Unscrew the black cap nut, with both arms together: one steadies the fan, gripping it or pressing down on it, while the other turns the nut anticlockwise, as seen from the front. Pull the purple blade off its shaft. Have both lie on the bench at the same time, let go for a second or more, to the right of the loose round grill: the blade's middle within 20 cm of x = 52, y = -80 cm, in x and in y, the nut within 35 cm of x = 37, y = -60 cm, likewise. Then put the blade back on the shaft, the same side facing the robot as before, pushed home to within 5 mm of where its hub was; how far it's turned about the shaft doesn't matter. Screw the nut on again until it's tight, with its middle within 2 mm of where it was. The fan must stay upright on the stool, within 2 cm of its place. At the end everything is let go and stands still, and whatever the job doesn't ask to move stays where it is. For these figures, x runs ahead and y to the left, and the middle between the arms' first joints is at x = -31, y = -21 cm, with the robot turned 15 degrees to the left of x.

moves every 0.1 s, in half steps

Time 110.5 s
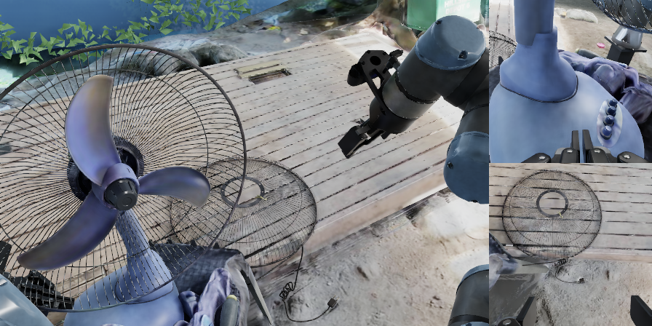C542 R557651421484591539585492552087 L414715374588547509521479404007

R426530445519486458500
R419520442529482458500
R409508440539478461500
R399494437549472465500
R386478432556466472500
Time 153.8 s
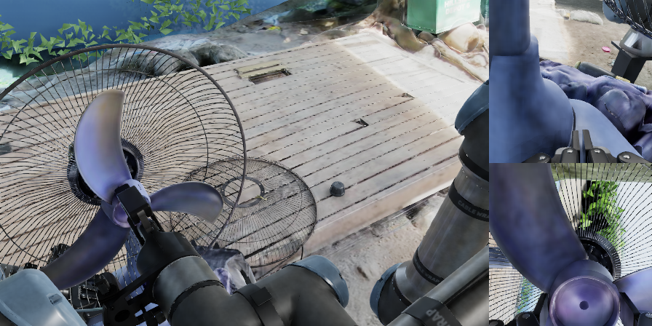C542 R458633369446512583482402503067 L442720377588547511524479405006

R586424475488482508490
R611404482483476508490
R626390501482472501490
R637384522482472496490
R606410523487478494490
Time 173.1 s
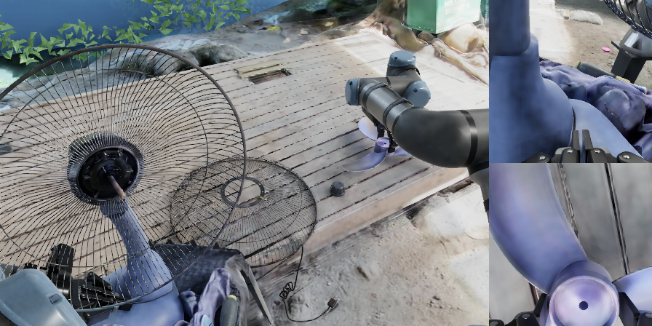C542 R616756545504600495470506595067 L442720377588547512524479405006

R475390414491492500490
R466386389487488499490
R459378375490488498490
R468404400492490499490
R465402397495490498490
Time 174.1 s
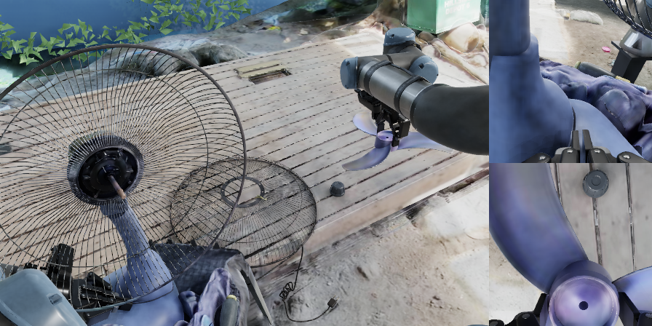C542 R605726516508599488460514591067 L442720377588547512524479405006

R453398398506490492490
R447388389509488489490
R440380379512488488490
R452406406511490490490
R451404404512490488490
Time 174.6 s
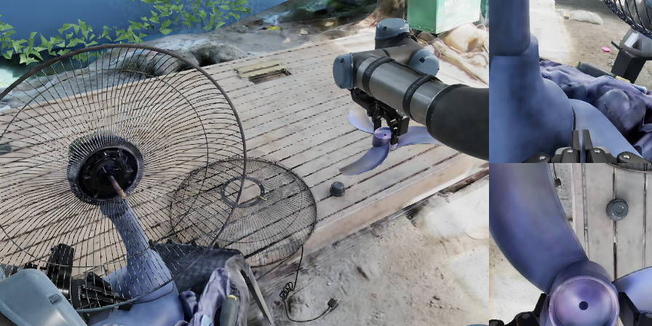C542 R598711500514599493456513589067 L442720377588547512524479405006

R448402400515490487490
R441392391519490487490
R435384381524488485490
R450408406520492489490
R448408405523490488490
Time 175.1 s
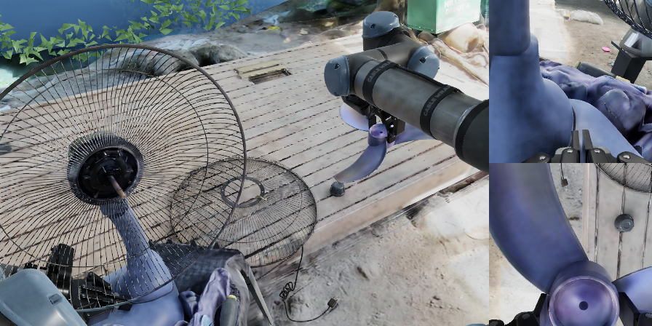C542 R589696485521598502452508587067 L442720377588547512524479405006

R445404401525490487490
R439396392530490487490
R432386382536488488490
R447412407530492491490
R444408405532492492490
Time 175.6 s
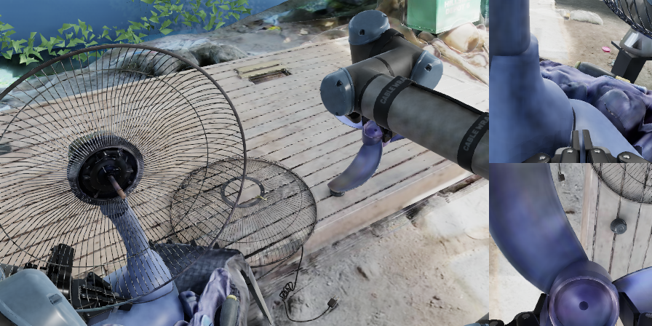C542 R579680468527594519447498585067 L442720377588547512524479405006

R443406402536490494490
R433396394542490495490
R426388386549488498490
R423382383553486499490
R441408410541490501490
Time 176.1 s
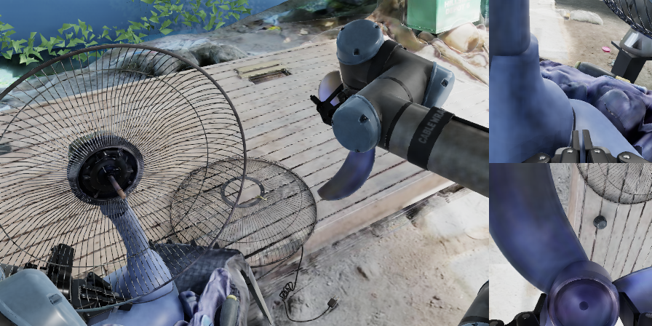C542 R569665452528587540442482580067 L442720377588547512524479405006

R439406411541488505490
R434404412544486509490
R423394402547482512490
R415384396552478516490
R409380394553474519490
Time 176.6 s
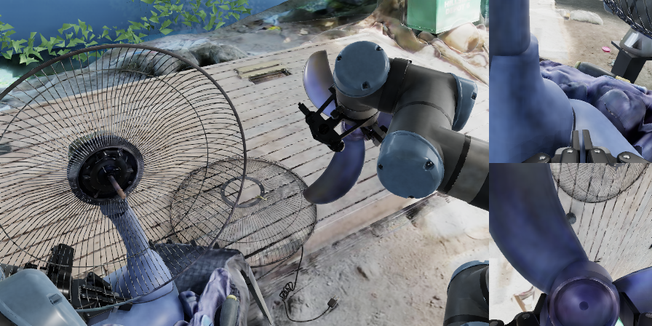C542 R557650438521576562438462568067 L442720377588547512524479405006

R431406419538480517490
R428404420538476517490
R424400420538472519490
R412390413540466522490
R406382406540460522490
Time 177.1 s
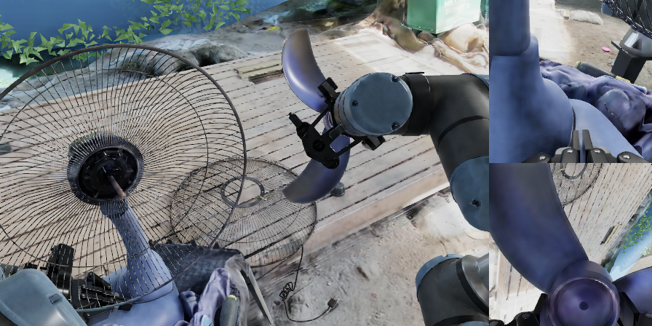C542 R545635425505562578434443549067 L442720377588547512524479405006

R401378403540456524490
R401378402538452523490
R401378402538450523490
R404380401534446522490
R405382399533446519490
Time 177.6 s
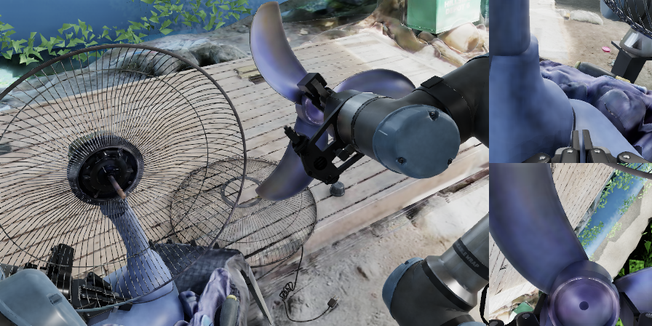C542 R530617410478544587432429519067 L442720377588547512524479405006

R409386398531444518490
R414390398530444516490
R429408414525452513490
R442424428520460509490
R462448452513474506490
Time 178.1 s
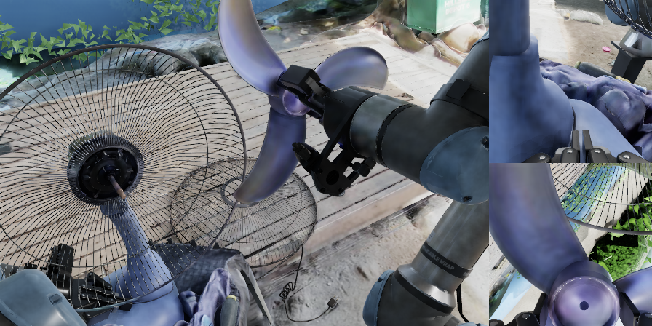C542 R518602397453530583436423491067 L442720377588547512524479405006

R478468471507484503490
R489482486503492503490
R496490494
R499494497
hold
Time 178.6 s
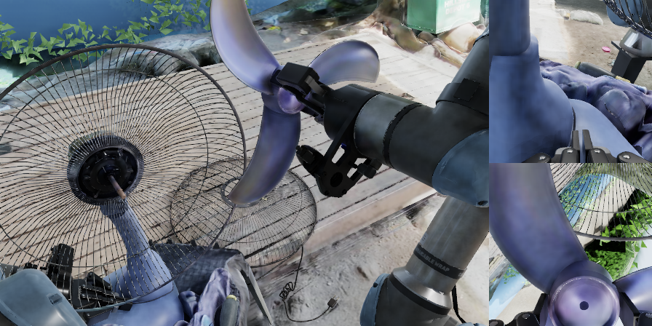C542 R516599394449527581438423486067 L442720377588547512524479405006

hold
hold
hold
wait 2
R496502498
R487506490
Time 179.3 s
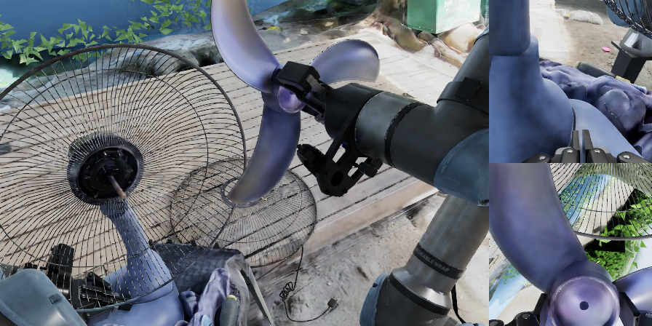C542 R516599394448527581438422487067 L442720377588547512524479405006

R471510476498500504490
R450518460497500507490
R429524444494502513490
R410532432493502516490
R394540422493502521490
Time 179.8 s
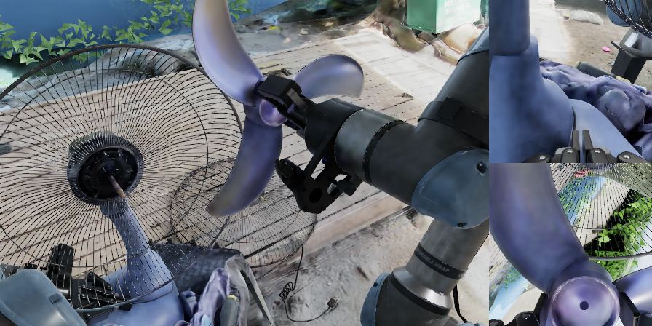C542 R508602387447526581442419489067 L442720377588547512524479405006

R379548418492502523490
R369554416491504525490
R363562419490504526490
R360568425490506528490
R361574434491506531490
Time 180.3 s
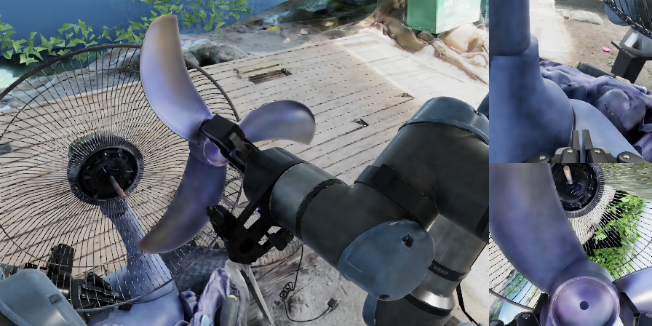C542 R489610375446523581453412494067 L442720377588547512524479405006

R366578443492506532490
R372580454492508532490
R382582465492508532490
R394580477493508530490
R405578486494508528490
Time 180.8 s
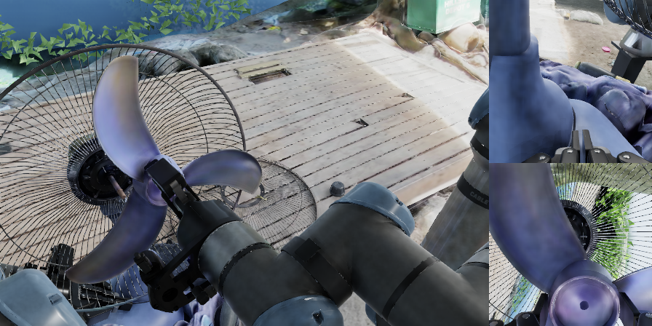C542 R471620368445518582467406499067 L442720377588547512524479405006

R419574495497508527490
R434566501498506525490
R447558505497506521490
R460546506499506517490
R473534506500504511490
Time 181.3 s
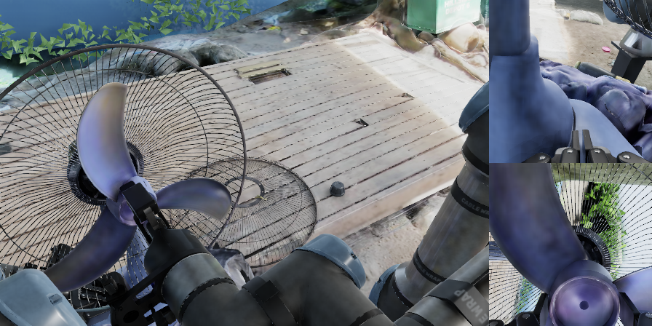C542 R460630367446513583480402502067 L442720377588547512524479405006

R482522505499502506490
R492514503
R497508503
R499506502
hold
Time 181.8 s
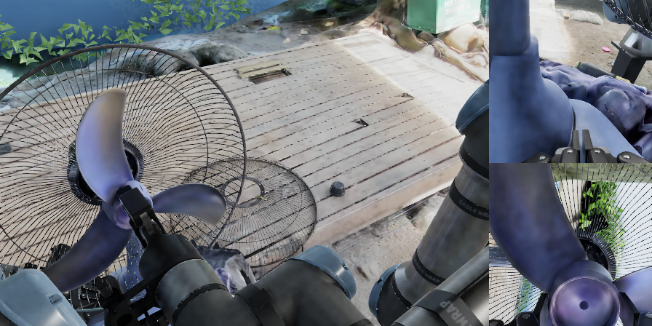C542 R458632368446512584482402503067 L442720377588547512524479405006

hold
hold
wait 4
R499498502
R498498504
R496498505
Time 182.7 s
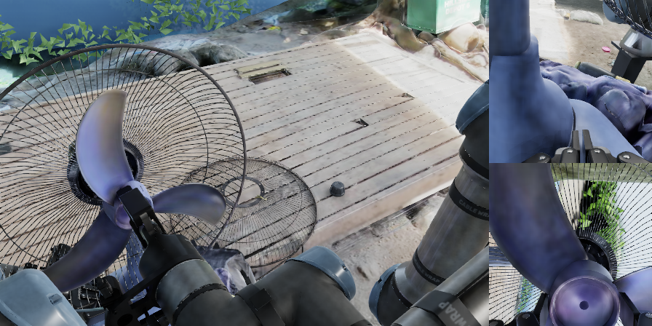C542 R458633368446512584482402502067 L442720377588547512524479405006

R495500506
R495502506
R497502507
R497502507
R497502507
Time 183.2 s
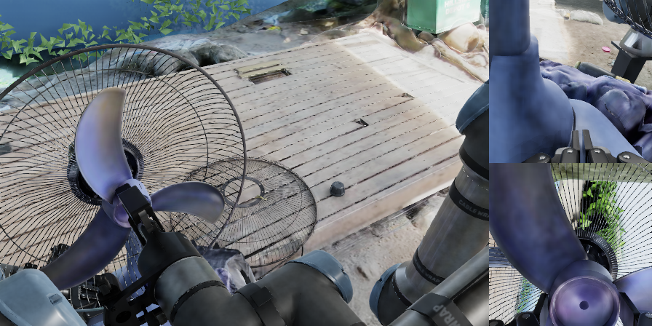C542 R458633369446512584482402502067 L442720377588547512524479405006

R497502507
R497502507
R497502507
R495500506
R495500506
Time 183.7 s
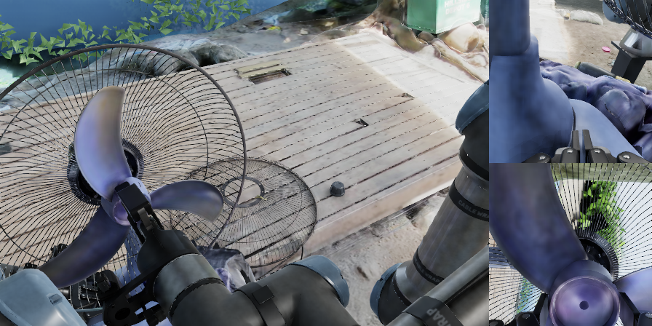C542 R457633370446512584482402502067 L442720377588547512524479405006

R495502506
R495502506
R495502506
R497502507
R497502507
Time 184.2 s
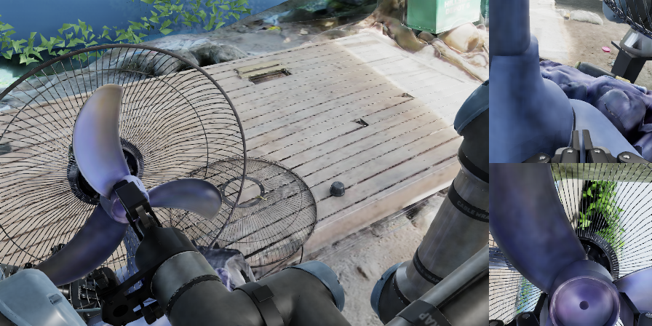C542 R456633371446512584482402502067 L442720377588547512524479405006

R497502507
R495502506
R495502506
R495504506
R495504506
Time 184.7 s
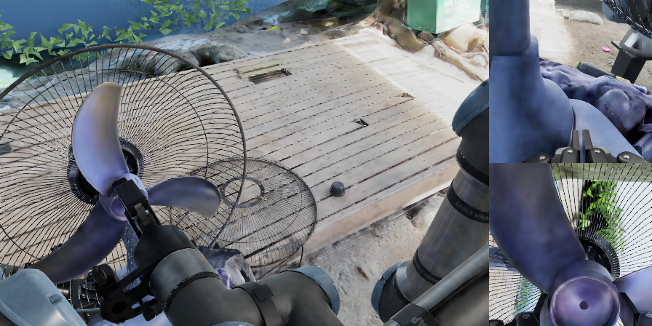C542 R456633372446512584482402502067 L442720377588547512524479405006

R495504506
R495502506
R498502505
R498502505
R498502505
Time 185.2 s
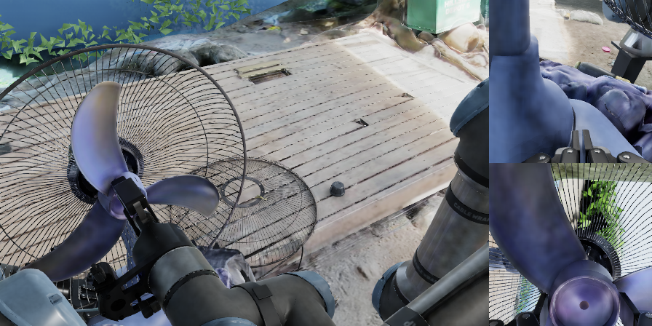C542 R455633373447512584482402502067 L442720377588547512524479405006

R496502505
R496502505
R495502506
R496504505
R495504506
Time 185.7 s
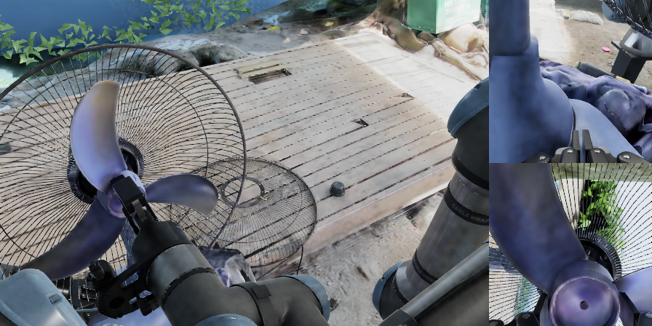C542 R455633374447512584482402502067 L442720377588547512524479405006

R495504506
R495502506
R498502505
R498502505
R498502505
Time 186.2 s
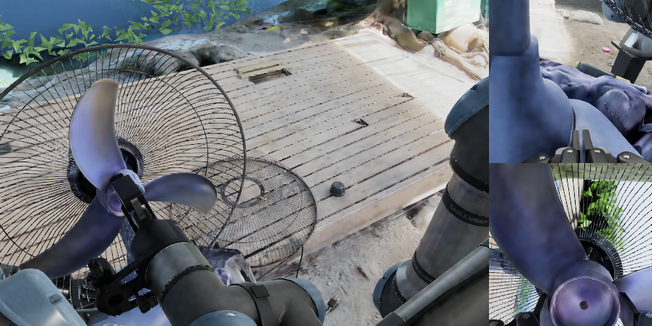C542 R454633375447512584482402502067 L442720377588547512524479405006

R495502506
R495502506
R495502506
R496502505
R496502505
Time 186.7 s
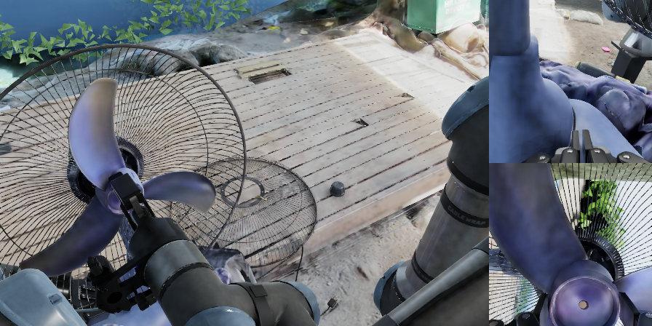C542 R454633376447512584482402502067 L442720377588547512524479405006

R496502505
R496502505
R495502506
R495502506
R496500505
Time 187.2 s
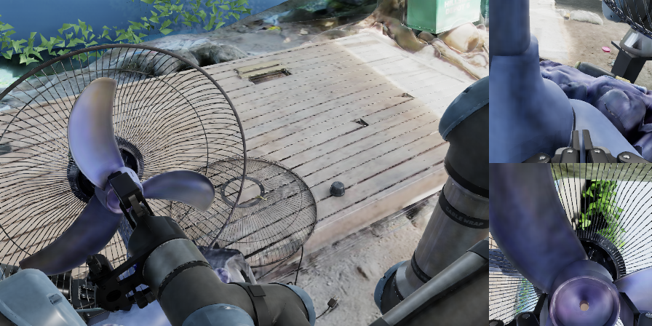C542 R453634377447512584482402502067 L442720377588547512524479405006

R496500505
R496500505
R496500505
R495500506
R495500506
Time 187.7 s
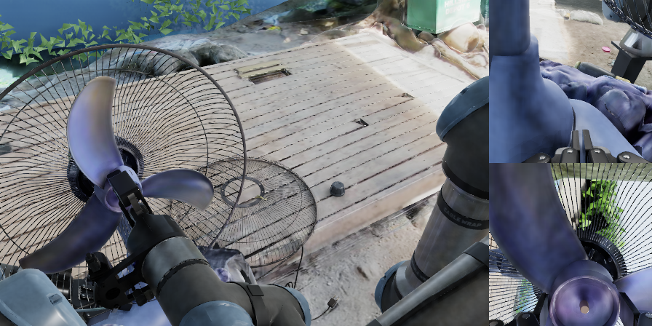C542 R453634377447512584482402502067 L442720377588547512524479405006

R495500506
R495500506
R497500507
R497500507
R495500506
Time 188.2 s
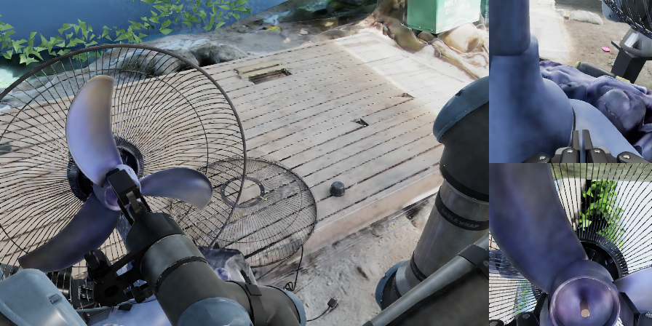C542 R452634378446512584482402502067 L442720377588547512524479405006

R495500506
R497500507
R497500507
R497500507
R498500505
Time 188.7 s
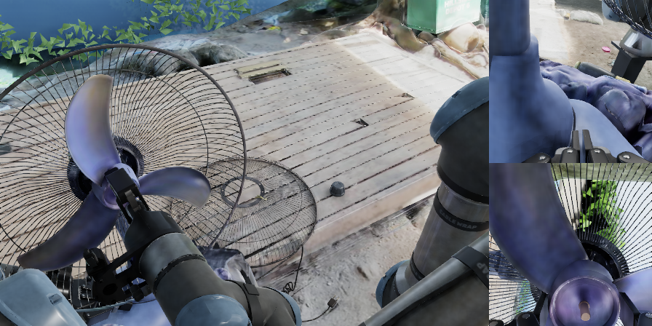C542 R451634379446512584482402502067 L442720377588547512524479405006

R498500504
hold
R500500500
hold
hold
hold
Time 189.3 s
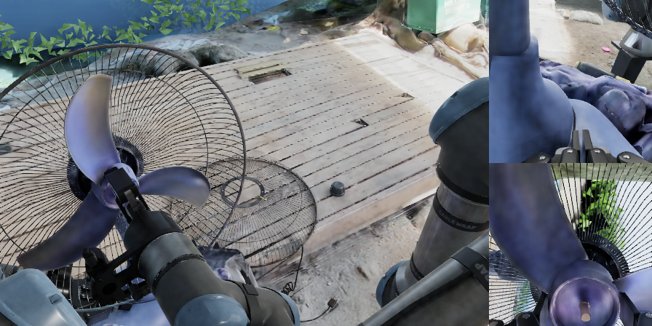C542 R451634379446512584482402502067 L442720377588547512524479405006

R500500500500500500520
R499500502500500500520
R501500498500500500520
R504500495500500500520
R508498486500500500517
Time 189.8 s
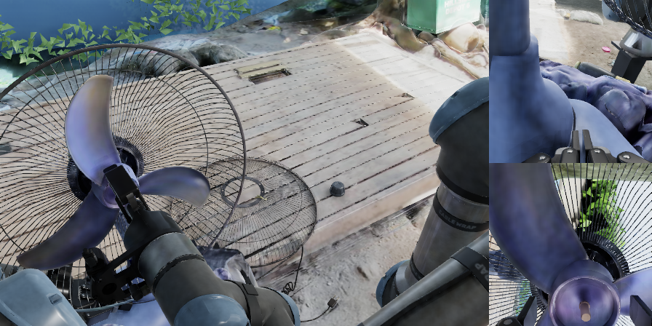C542 R451634379447512584482402502086 L442720377588547512524479405006

R513496480
R517496472
R521494468
R522494466
R523494462
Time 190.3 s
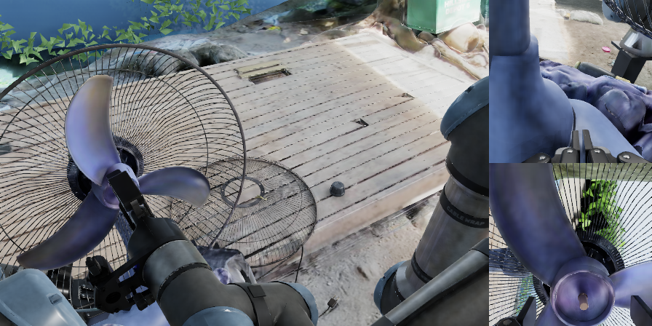C542 R453634375447512584482402502087 L442720377588547512524479405006

R537480462497496503500
R548466462491492505500
R573440469486488507500
R594420476481486509500
R611406497478486505500
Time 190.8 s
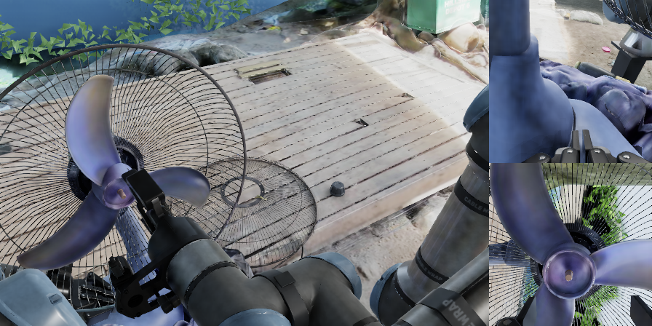C542 R462627370443514581484401506087 L442720377588547512524479405006

R621396514476488505500
R623394537478492501500
R622392554481494498500
R619392568485496495500
R617392576486496492500
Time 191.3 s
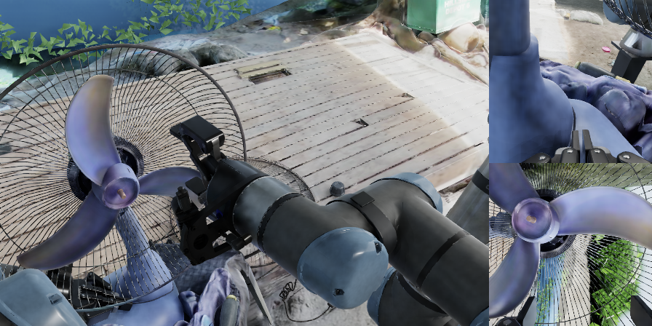C542 R479611376440522577484403516087 L442720377588547512524479405006

R612392583489498491500
R610392586490498489500
R608394587491498490500
R606396586493498490500
R588412572495498491500
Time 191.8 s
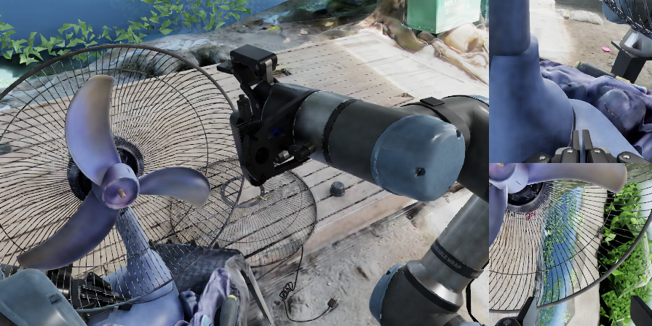C542 R494597387440529575479404520087 L442720377588547512524479405006

R573430558497498492500
R548452539498498495500
R529472524
R516484514
R508492506
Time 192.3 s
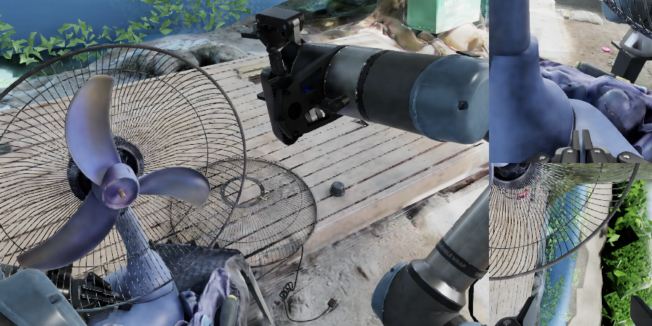C542 R503589394440531574476405521087 L442720377588547512524479405006

R505496502
R504498502
hold
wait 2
R500502504499502497500
R503508517499506493500
